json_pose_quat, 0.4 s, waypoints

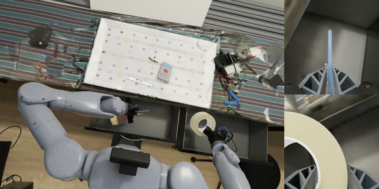R 229 -448 2, 58 -2 -81, -36 -90 -23, 30. L 245 -15 -29, 10 -55 -83, -95 -30 9, 7. Camera 147 26 1015, 19 -5 -98, 18 -98 8
{"right": {"position": [0.229, -0.448, 0.002], "rotation": [0.056, -0.928, 0.212, -0.301], "gripper": 0.030}, "left": {"position": [0.245, -0.015, -0.029], "rotation": [0.205, 0.780, -0.554, 0.208], "gripper": 0.007}}

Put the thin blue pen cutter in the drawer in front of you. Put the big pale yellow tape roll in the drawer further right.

{"right": {"position": [0.229, -0.469, -0.121], "rotation": [0.006, -0.977, 0.121, -0.176], "gripper": 0.000}, "left": {"position": [0.214, -0.058, -0.143], "rotation": [0.219, 0.769, -0.581, 0.149], "gripper": 0.000}}
